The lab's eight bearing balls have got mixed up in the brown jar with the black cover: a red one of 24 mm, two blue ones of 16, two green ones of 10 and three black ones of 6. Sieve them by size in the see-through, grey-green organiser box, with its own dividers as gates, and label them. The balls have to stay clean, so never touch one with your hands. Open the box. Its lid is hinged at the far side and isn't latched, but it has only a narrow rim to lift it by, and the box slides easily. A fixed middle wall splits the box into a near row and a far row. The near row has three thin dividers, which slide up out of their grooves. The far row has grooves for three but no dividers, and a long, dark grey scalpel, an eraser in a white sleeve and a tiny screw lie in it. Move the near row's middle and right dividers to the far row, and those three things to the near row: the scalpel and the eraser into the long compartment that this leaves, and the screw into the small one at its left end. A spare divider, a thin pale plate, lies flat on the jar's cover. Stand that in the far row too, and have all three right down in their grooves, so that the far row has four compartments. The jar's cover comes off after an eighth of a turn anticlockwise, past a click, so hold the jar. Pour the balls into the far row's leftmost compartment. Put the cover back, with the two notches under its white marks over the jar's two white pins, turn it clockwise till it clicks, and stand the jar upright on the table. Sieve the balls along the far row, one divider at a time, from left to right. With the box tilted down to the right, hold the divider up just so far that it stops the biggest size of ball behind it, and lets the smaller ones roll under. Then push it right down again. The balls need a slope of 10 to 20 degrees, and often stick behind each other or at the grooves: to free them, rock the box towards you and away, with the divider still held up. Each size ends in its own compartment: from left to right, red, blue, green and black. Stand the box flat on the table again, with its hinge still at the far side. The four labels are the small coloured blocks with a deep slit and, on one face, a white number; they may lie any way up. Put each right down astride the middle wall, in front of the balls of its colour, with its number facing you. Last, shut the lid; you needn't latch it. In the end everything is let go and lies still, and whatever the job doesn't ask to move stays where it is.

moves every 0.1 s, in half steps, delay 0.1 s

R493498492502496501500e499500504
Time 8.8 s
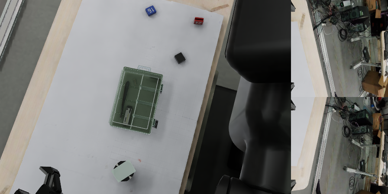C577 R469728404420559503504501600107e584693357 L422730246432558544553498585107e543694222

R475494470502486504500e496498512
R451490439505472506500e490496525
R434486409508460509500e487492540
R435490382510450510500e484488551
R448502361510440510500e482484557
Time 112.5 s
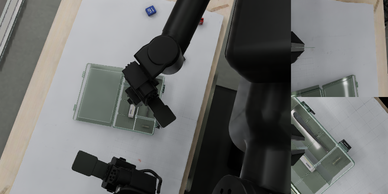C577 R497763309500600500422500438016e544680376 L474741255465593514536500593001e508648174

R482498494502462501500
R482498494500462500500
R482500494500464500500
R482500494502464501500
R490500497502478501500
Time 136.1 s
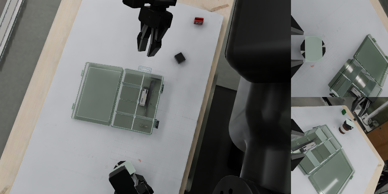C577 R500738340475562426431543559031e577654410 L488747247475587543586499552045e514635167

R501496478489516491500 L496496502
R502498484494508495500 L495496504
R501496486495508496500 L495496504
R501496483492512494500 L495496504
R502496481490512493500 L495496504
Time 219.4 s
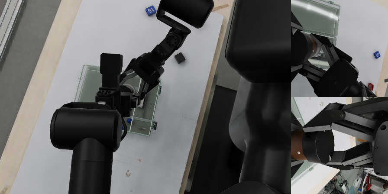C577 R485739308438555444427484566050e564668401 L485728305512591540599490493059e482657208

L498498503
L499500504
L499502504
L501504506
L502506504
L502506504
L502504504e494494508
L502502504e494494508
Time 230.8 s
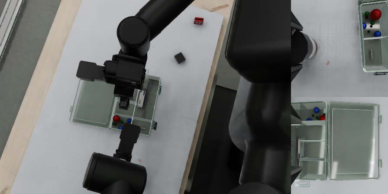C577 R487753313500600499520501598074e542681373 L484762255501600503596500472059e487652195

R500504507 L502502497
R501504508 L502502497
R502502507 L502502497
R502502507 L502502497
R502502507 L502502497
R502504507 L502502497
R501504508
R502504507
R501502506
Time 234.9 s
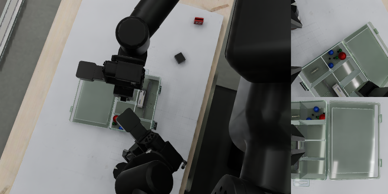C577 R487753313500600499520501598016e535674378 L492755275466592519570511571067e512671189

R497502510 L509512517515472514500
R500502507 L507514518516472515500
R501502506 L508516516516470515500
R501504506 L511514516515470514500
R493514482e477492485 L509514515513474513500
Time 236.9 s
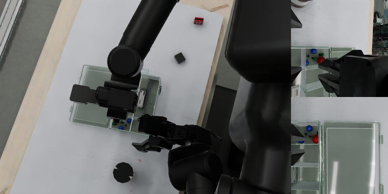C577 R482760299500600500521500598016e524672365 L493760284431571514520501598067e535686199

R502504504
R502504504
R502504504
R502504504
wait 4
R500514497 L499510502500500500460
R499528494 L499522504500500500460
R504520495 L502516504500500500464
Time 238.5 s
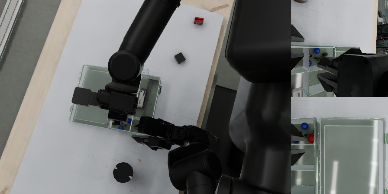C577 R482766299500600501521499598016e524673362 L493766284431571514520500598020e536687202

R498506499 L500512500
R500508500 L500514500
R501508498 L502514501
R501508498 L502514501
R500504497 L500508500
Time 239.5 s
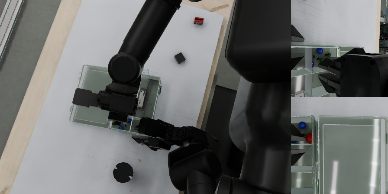C577 R482768299500600500520500598011e524674361 L493770284431571514520500598015e537688203

R502500501500500500493 L500500500500500500490
hold
hold
hold
hold
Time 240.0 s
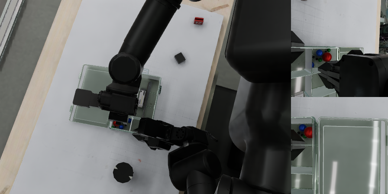C577 R482768298500600500520500598001e525673362 L493770284431571514520500598002e537688203

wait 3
R500484503493500502500 L502484504492500504499
R502470504485500506500 L502466504485500506499
R500466507481500508500 L501460508484500508499
R498466509482500507500 L498458509484500508499
R501454516477500507500 L498448516478500509499
R501442521470502510500 L499436522473500509499
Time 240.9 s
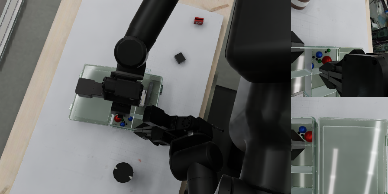C577 R483761300495599486519515597001e529672372 L494761285427568503520517597002e536689205

R500456520482502507500 L498458519485500506499e520510520
R499476512 L497486510e534504506
R498482499 L500500497
R496482502 L496498499
R496488502 L496496502
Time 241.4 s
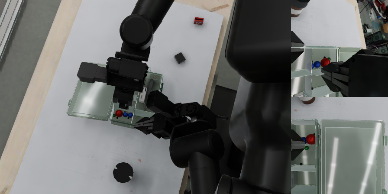C577 R484753303492597476520526595001e533670382 L494755287425566497520527594002e539691208

R497494500 L497496500e516500499
R496496499 L497496500e516500499
R496496499 L497496500
R496498499 L496496502
R496498499 L496496502
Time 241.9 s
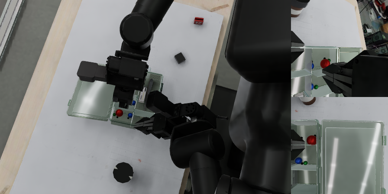C577 R484752303492597475520526595001e533669383 L494755287425566497519527594002e541691208

R496498499 L498496503
R497498500 L499498502
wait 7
R498498499
hold
R496498499499498494500 L497498500499500494499
R494498501497496488500 L496494502498498486499e524502505
R486496502497496485500 L492488504497496485499e529504512
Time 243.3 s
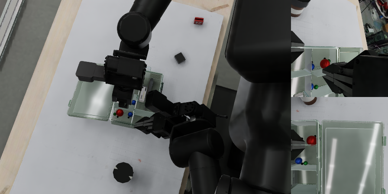C577 R484752303495597475519526595001e532669382 L494755287427568496520527594002e541691209

R490496500497496485500 L495486504499494484499
R491496498498498493500 L496490502499496492499
R490496500499498492500 L495490504498496493499e521504516
R492498501498496486500 L495490506497496488499e526506522
R489496501498496486500 L494488505499496484499
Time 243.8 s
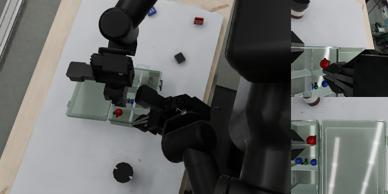C577 R482751304507596473519526595001e527666379 L493752288435576492519527594002e546692212

R490496500497496485500 L494486505498496483499
R492498501499498492500 L495490504499498492499e511504519
R493500502 L494494505e514502511
hold
R501504498
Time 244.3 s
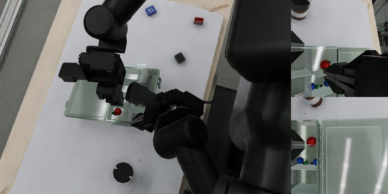C577 R480750304515595471519526595001e522664375 L492751289442581489519527594002e548693216

R501504498
hold
hold
hold
hold
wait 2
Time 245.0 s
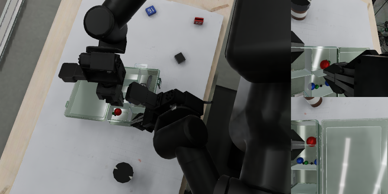C577 R480751304515595472519525595001e522665375 L492751289442581489519527594002e549693216

hold
hold
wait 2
L500504497
R500496497 L500504497
R500490500 L500504497
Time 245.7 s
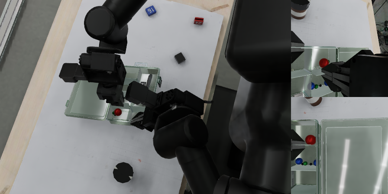C577 R480751304515595472519525595001e522665375 L492750289442581490519526595002e549693216

R498484503 L500504497
R496488502 L500502497
R497492500
R498494499
R498494499
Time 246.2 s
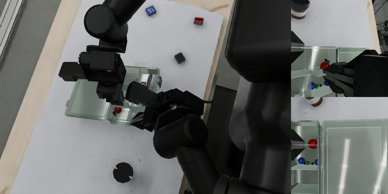C577 R481750304516595472520525595001e523664375 L492750289442581490520526595002e549693216

R498496499
R498496499
R498496499
R498496499
R498496499
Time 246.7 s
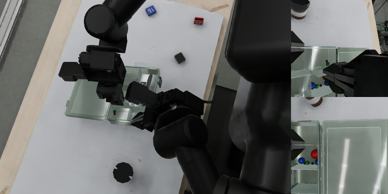C577 R480750304515595472519525595001e523665375 L492750289442581490519526595002e549693216

R498496499
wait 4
R504506495505502506500 L502514494506502505499
R506512489512504514500 L504528488513504513499
R517516485515502514500 L512536484513504515499
R518518486515502514500 L515538487513504513499e532486472
R516526482519502512500 L514546485519504512499e531486473
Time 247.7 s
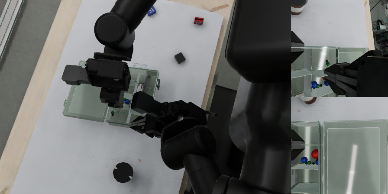C577 R480751303505598480519519596000e525666376 L491755287434575498519519596002e550691210

R516532479521502511500 L515550484521502509499
R513522483515500507500 L512536484511502506499
R513518487514500505500 L510528490512502507499
R509518489518502509500 L506526495518500509499
R514518485517500508500 L512530491515500507499
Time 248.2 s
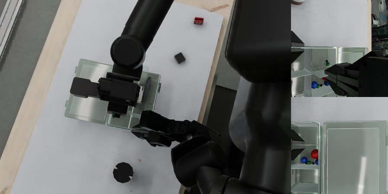C577 R482756300495600496520504598001e525670370 L492764285428568512520504598002e555688205

R510506487516500502500 L508516493516500502499
R503498490518500499500 L505504496517500498499
R500496487517500498500 L502498494516500499499
R500496487517500498500e474486465 L502498494516500499499
R499496489517500498500e472484464 L501498496516500499499
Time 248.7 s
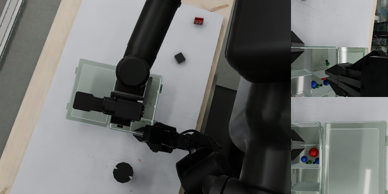C577 R483756297495599512520490597000e523672362 L493767284427565522520490597002e557687203

R496494489517498501500 L498496496516498499499
R498498493510498500500 L500498497510500500499
hold
hold
hold
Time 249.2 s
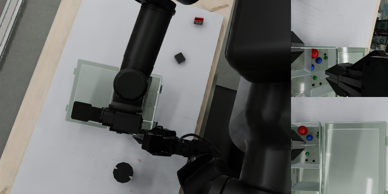C577 R483755295495598520519481596000e519670356 L493767283427563527520482596002e557686202

hold
hold
hold
hold
hold
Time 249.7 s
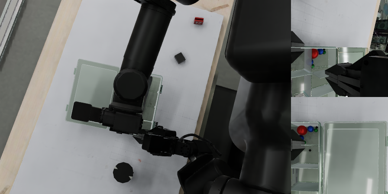C577 R483755295495598520519481596000e519670356 L493767283427563527520482596002e557686202

hold
hold
hold
hold
hold
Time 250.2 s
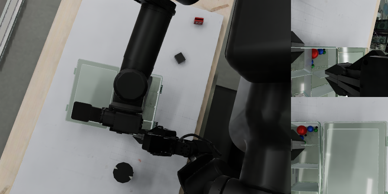C577 R483755295495598521519481596000e519670356 L493767283427563527520482596002e558686202

hold
hold
R502506501
R500512503
R500518503
R500518503
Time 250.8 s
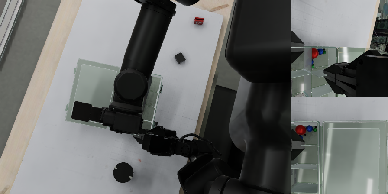C577 R483756296495598521520481596000e520670356 L493767283427563527520481596002e557686202

R501516506492500497500e493490510 L500502503492500497499
R498516509485502493500e493486522 L502506504485500493499
R493512515484502495500 L495500509483502492499
R493510515482502494500 L495498509483502492499
R493500515477502497500 L494488511478500499499
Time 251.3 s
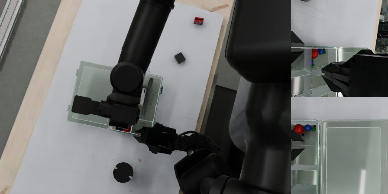C577 R483761297499600510520490598000e520669360 L494768283431569520520491598002e556687203

R495494516473500502500 L496480512473500502499
R500478520472500504500 L499464517473500502499
R500464520472500504500 L499450517472500504499
R499458524472500504500 L499446522474500505499
R500460526470500502500 L500448523475500503499
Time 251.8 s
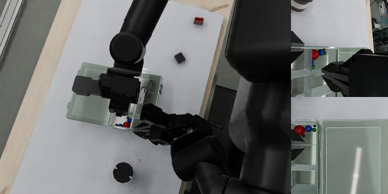C577 R483757300498599484519516597001e524667374 L494760285429571502520517596002e554689207

R499476517483500502500 L498468516486500502499
R497492508 L497490510
R498496499
hold
hold
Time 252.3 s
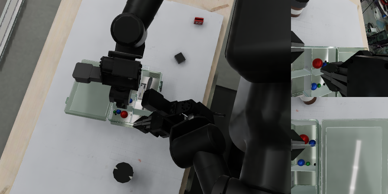C577 R483753303497597475519525595001e527664382 L494754288428570496519526595002e553691211

hold
hold
hold
hold
hold
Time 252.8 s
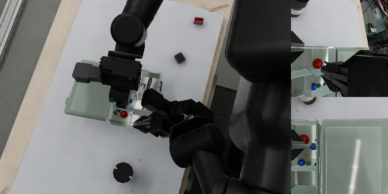C577 R483753303497597475519525595001e527664382 L493754288428570495519526595002e553691211

hold
hold
hold
hold
R500502500
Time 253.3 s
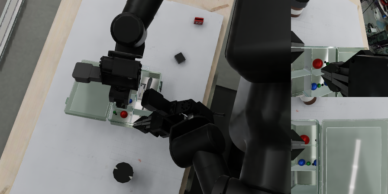C577 R483753303497597475519525595000e527664382 L493754288428570495519526595002e553691211

R500506497
R501504498501502506500 L501502498501502506499
R506502499503504512500 L502504497503504512499
R514496501503504515500 L508502499503506515499e525494494
R517492501502504514500 L513496500502506514499e528494496
R517490501503504512500 L514496501503502512499
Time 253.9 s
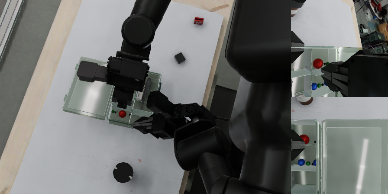C577 R483752303487596477519526595000e530666384 L493754287422562499519526594002e555690210

R514490501503504512500 L512496501503504512499
R512498501502502507500 L510500500502504507499
R513498500501502508500 L508500499501504508499
R512494501503504512500 L507498500502504514499
R514498501502504507500 L510500500501504508499
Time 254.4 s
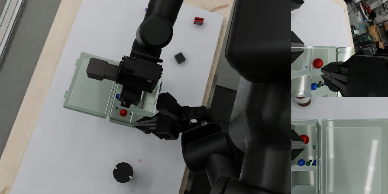C577 R485749303476595479519525595000e535667387 L494753288416554502518526595002e557690210

R513498500501502508500 L508500499502504507499
R511494499501502511500 L507498498503504512499e514496498
R513500500502502507500 L510500500501504508499e516496499
R510504500 L508502499
R503502500
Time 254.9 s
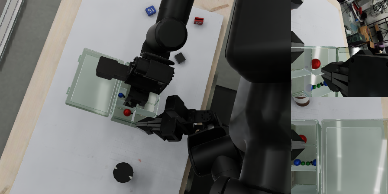C577 R487747303468593482519525595000e538668388 L495752288412547505519526595002e558689209

hold
hold
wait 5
R496506499498498493500 L497502500498498493499
R491512498497496485500 L494504501497496485499
R483510499495496484500 L490502500498494483499
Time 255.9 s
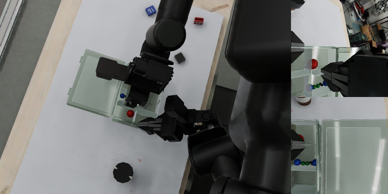C577 R487749303472594481519525595000e537668387 L496753287414551504520527594002e559689209

R483510499497496485500 L489500501498494483499
R484514498498496483500 L490504500498494483499
R482514497495494484500 L488504499497494485499
R483512499495494484500 L489500501497494485499
R484508501498496483500 L489498504498494483499
